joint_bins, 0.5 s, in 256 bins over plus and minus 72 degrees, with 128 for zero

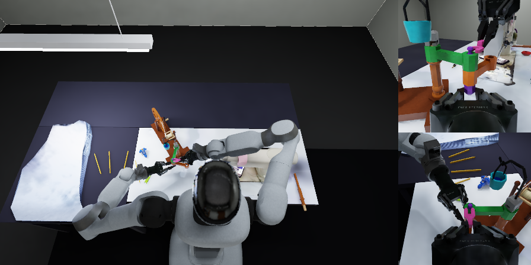R joints 28 70 -92 110 88 -17 6, 353 171 173, 10 69 -71, 99 -14 0, 10. L joints 92 -27 -17 -91 -43 -22 47, 360 216 88, 40 -87 -31, -91 -42 0, 22. Camera -170 42 1427, 50 1 -87, 1 -100 0

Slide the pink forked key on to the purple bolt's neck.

124 130 133 125 127 124 129 0 128 128 128 128 128 128 128 0
